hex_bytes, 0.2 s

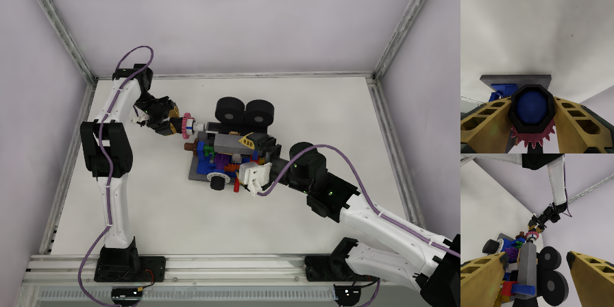R 16 690 383, -84 24 49, 11 -81 58, 81. L -205 868 607, 50 87 -3, 12 -4 99, 50. Camera 966, -2 87 49, 100 2 0

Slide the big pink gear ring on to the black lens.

8008008008008008001E680180380180A7FA80BE78
